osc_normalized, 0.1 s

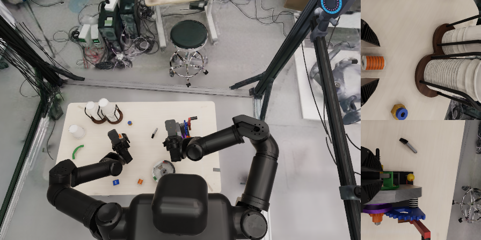R 390 41 191, 49 10 -86, 18 -98 0, 12. L 449 382 18, 61 36 -70, 50 -86 0, 46. Camera 48 -5 1288, 38 0 -93, 0 -100 -1

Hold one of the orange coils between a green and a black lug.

[0.000, 0.000, 0.000, 0.000, 0.000, 0.000, 1.00, 0.011, 0.008, -0.012, 0.000, 0.000, 0.000, 0.00]
